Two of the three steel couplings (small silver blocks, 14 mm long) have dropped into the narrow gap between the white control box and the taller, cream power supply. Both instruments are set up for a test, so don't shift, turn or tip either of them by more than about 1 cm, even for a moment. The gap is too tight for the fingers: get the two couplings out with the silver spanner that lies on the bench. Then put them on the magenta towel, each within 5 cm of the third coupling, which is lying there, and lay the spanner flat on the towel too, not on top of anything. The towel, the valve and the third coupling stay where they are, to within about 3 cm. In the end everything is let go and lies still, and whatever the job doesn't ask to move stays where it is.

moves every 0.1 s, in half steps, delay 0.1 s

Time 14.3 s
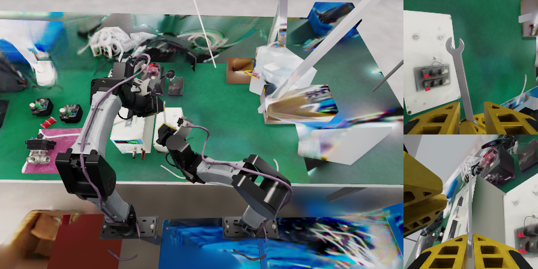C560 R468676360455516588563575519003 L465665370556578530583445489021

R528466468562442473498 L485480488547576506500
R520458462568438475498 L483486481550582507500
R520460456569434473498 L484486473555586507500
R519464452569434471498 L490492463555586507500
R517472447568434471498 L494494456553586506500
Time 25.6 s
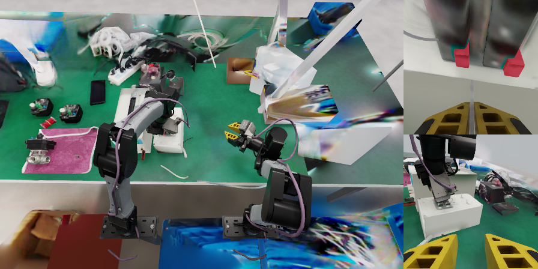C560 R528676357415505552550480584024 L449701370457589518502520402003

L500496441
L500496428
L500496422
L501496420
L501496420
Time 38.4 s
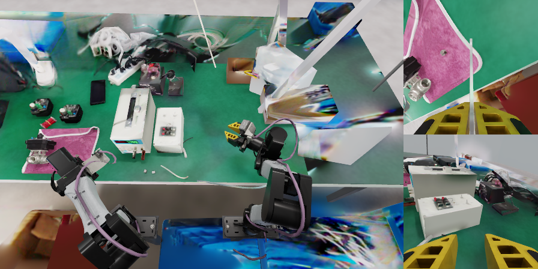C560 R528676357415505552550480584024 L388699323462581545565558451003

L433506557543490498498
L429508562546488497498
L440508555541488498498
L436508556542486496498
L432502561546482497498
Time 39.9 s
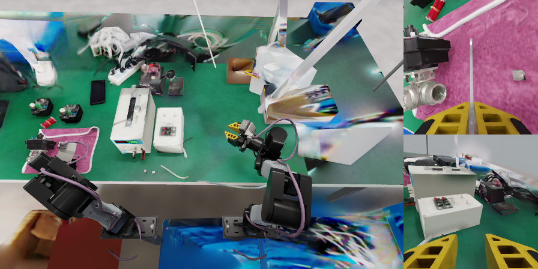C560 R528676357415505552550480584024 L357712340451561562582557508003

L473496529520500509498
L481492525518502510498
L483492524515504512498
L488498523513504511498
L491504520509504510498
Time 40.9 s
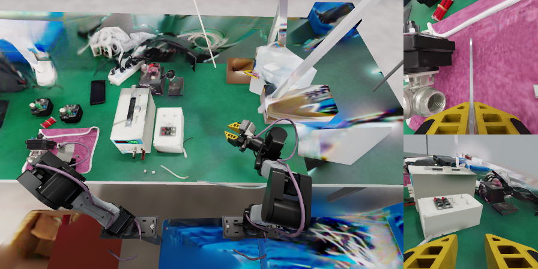C560 R528676357415505552550480584024 L353716343448556565580558515005

L502504513505506504513
L502500513506506506500
L502498513506506506500
L502498513506506506500
L502500511505504504500
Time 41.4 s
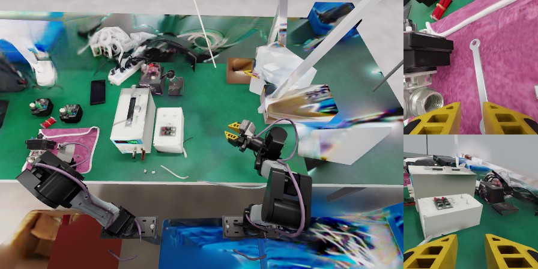C560 R528676357415505552550480584024 L352718343448555565580558515019

L503498510505504504500
L502496505
L504498501
L504504499
L507506498
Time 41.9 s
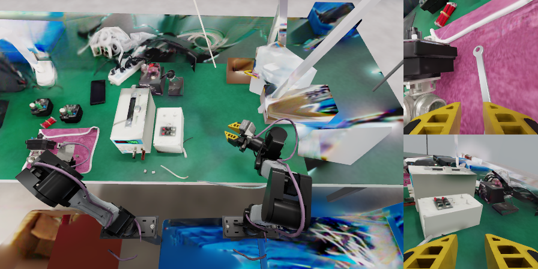C560 R528676357415505552550480584024 L352716344448552568579559516019

L505508498
L503506497
L503504499
L503504499
L503504499
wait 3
L501496498
L503490497
L506476494
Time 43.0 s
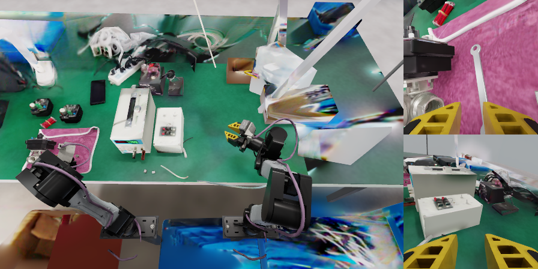C560 R528676357415505552550480584024 L353717344448553568580559515019

L512458491
L532448488497504497500
L551444486496506494500
L586466484493512485500
L615490479487518476500
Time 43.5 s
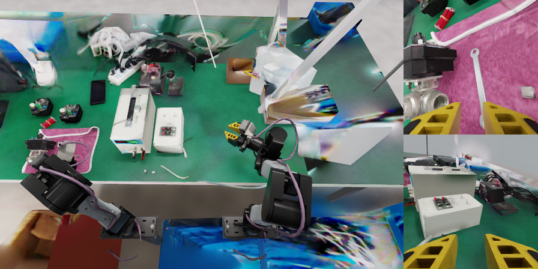C560 R528676357415505552550480584024 L359710342451555568581557513019

L638510476483520469500
L647514473482522466500
L650516472482522466500
L651516468481520464500
L649518468481520464500
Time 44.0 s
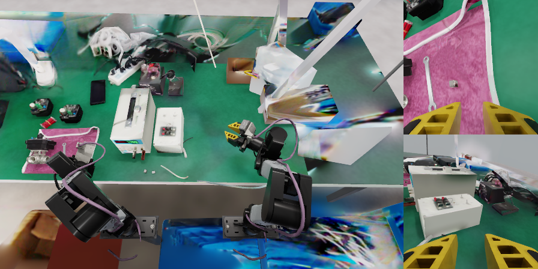C560 R528676357415505552550480584024 L386710339471567568590544495019

L648520465479518463500
L647522463480518461500
L648522459478516460500
L646520458478516460500
L644518459475514462500
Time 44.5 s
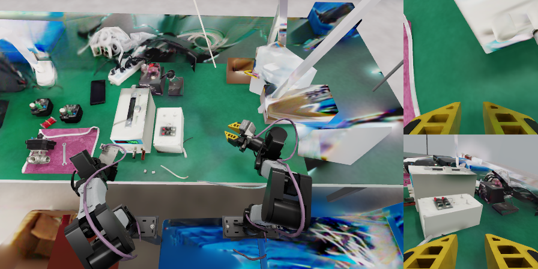C560 R528676357415505552550480584024 L415712336497576564594524476019

L631518459475512464500
L620518460476508466500
L592516462479502476500
L570510470485496482500
L537506479489492490500
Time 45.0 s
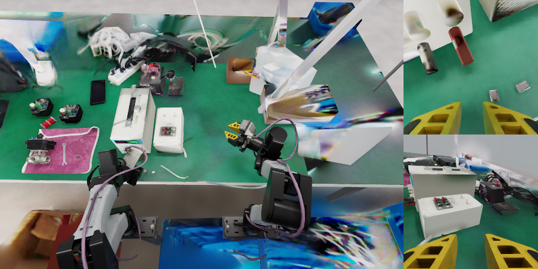C560 R528676357415505552550480584024 L441714331521582554592502461019

L518502485493490495500
L501500492496490499500
L496500494497492501500
L493500495499492502500
L493500495499494504500
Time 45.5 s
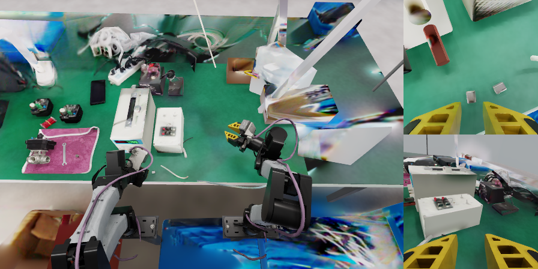C560 R528676357415505552550480584024 L444715330522582552593498463019

L493498495
L492496497
L492496497
L496498499
hold
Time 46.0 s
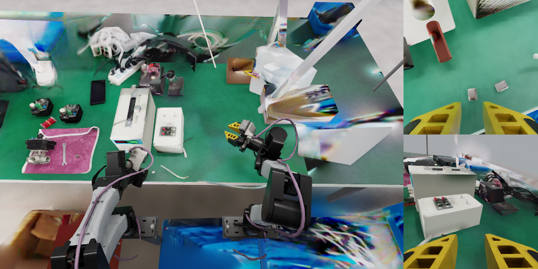C560 R528676357415505552550480584024 L443715329520583552594499465019

hold
hold
hold
L502502505503498499500
L504508508503496499500
L505518515503490499500
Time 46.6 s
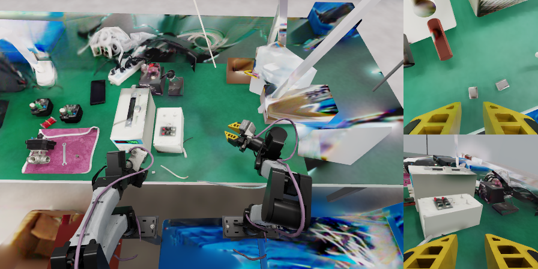C560 R528676357415505552550480584024 L443715329520583552594499466019

L504528518502486501500
L502520520502486501500
L499520521504486501500
L496512522506486500500
L499512521506488500500
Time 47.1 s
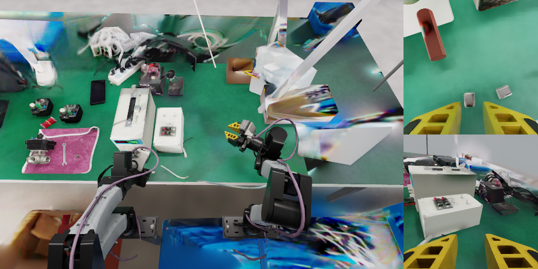C560 R528676357415505552550480584024 L444720330516584551596499471019

L498514518506490500500
L497516514506494500500
L496514511504496499500
L499510510
L498506512
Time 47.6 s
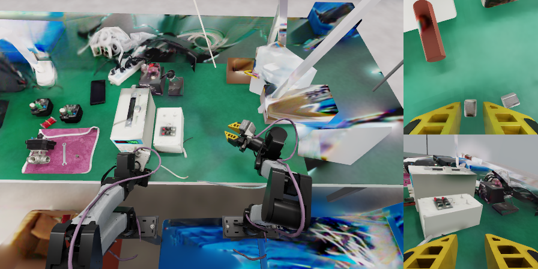C560 R528676357415505552550480584024 L444723331515584552597499474019

L499504510
L497504508
L498504506
L499504504
L499504504
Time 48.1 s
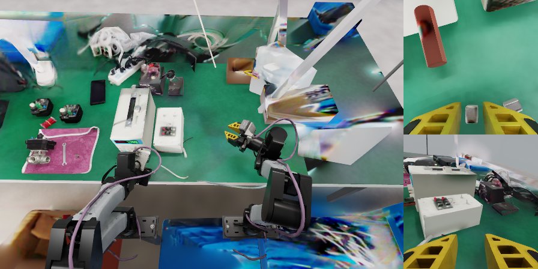C560 R528676357415505552550480584024 L444723332515583553597499474019

L497504501
hold
hold
hold
hold
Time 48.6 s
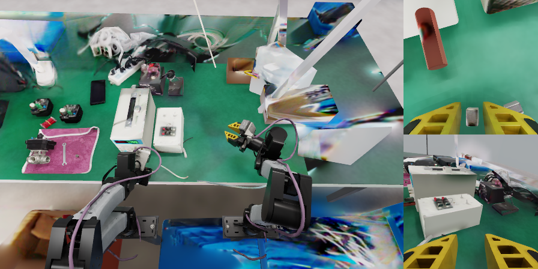C560 R528676357415505552550480584024 L444723333515583554597499475019

hold
hold
hold
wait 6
L501502498500500500480
L501502498500500500480
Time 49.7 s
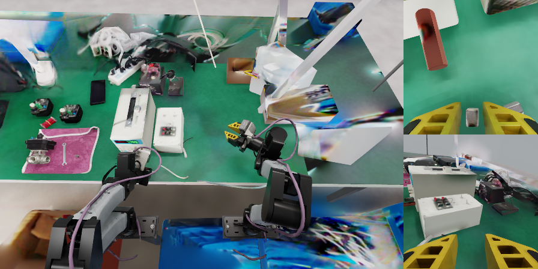C560 R528676357415505552550480584024 L444723333514583554597500475009

L501502498498500499492
L501502496498500499492
L501502496498500499492
L500494494
L500486489
L485470482
L473452480500498500492
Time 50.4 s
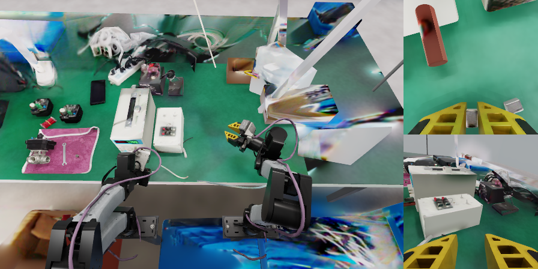C560 R528676357415505552550480584024 L444723331514584553597499475009

L448446486503496499492
L437444493504500499492
L441454498504502499492
L445462506506508500492
L442466514507510498492
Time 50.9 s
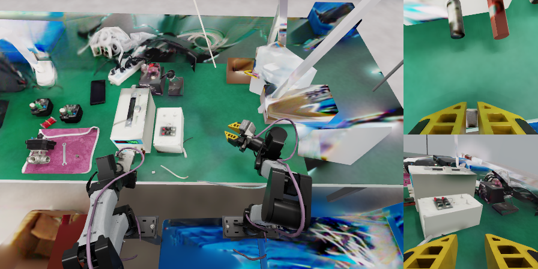C560 R528676357415505552550480584024 L430718326508585553599499486009

L428464523509508499492
L422462536512508502492
L421460549518510504492
L417462554517510506492
L438462550521510507492
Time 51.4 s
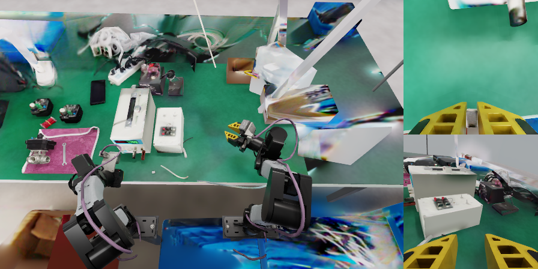C560 R528676357415505552550480584024 L416718326509587548599494491009

L432462555520508509492
L426464554518506509492
L409466559516500508492
L426466553516502508492
L426466553518502509492
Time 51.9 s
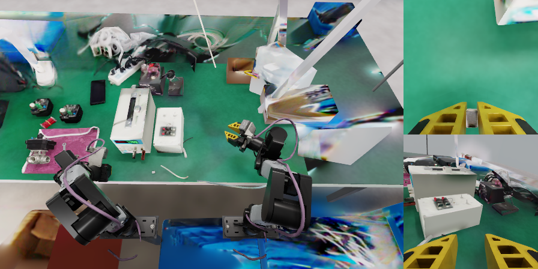C560 R528676357415505552550480584024 L402718332507586550600495494009

L424468554516502508492
L409470561515498505492
L423470556514500507492
L424470558514500507492
L426472561513498507492
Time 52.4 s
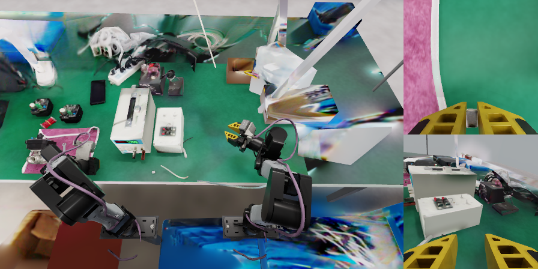C560 R528676357415505552550480584024 L389717339505586551600496497009

L414476569513496505492
L431476556513498505492
L432476555511496504492
L431478556509494503492
L425480563509494503492
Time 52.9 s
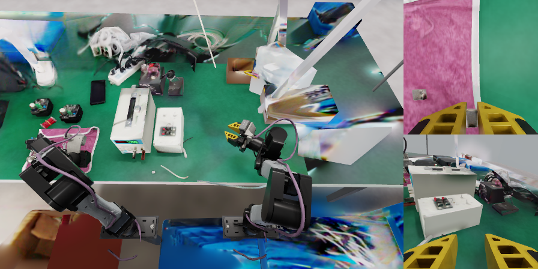C560 R528676357415505552550480584024 L379717346503585553600497498009

L440482549509494503492
L453488538508496501492
L456492533506496502492
L453494537508496503492
L462492529508496503492
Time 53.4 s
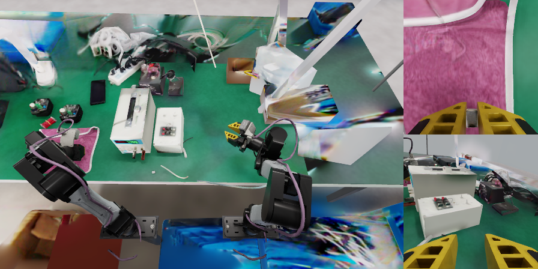C560 R528676357415505552550480584024 L370719354502584553600497501009

L471494522508496503492
L474494520507498505492
L474496520507498505492
L474494519509498505492
L474494519509498505492
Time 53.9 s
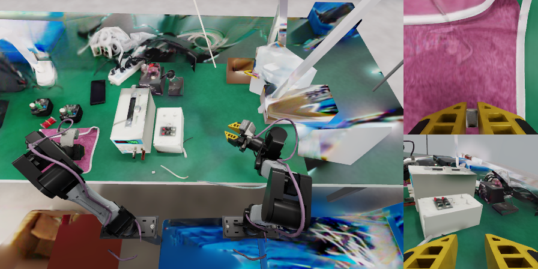C560 R528676357415505552550480584024 L369721354503585553600496502009

L474496519508498507492
L477496517507498505492
L480498514507498505492
L483496513507500505492
L483494513507500505517
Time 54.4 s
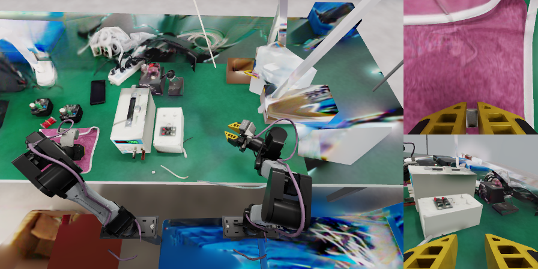C560 R528676357415505552550480584024 L368722355501584554600497502009

L485494512506500502517
L486496510506500502514
L486494510
L486494510
L488492511
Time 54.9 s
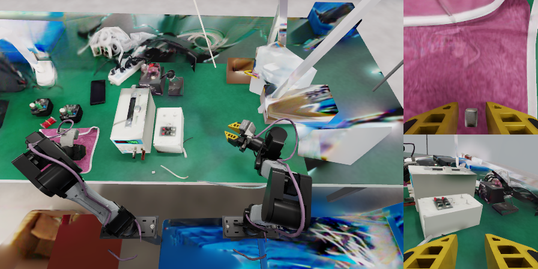C560 R528676357415505552550480584024 L367723355501584554600497502024

L488492511
L490492511
L493492508
L498492506
L501494503
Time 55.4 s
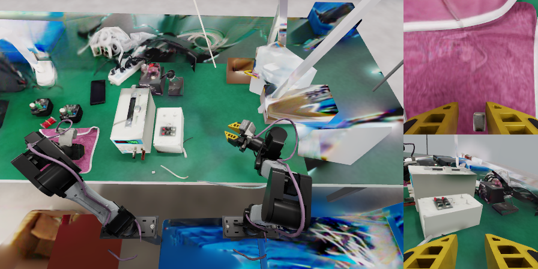C560 R528676357415505552550480584024 L365722356500583556600499502024

L503496503
L502496501
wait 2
L503492499
L501486496
L506470489
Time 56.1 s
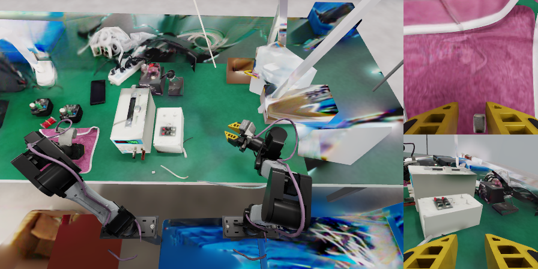C560 R528676357415505552550480584024 L365722357500583556600498502024

L508456484
L528448468
L547442457
L581456438503504503500
L610482422503506499500
